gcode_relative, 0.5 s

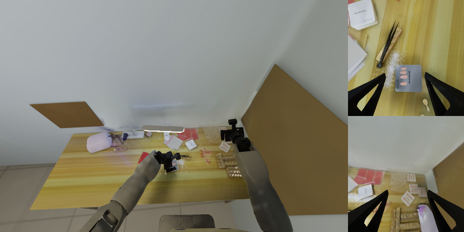R 609 -288 276, 82 -8 -57, 2 -99 16, 89. L 483 94 42, 11 -48 -87, -98 -18 -2, 88. Base. Camera 161 61 978, 64 2 -77, -1 -100 -4

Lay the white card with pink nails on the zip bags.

T2 G91 G1 X-1.6 Y5.7 Z-10.1 A0.4 B0.0 C0.5 S90.0
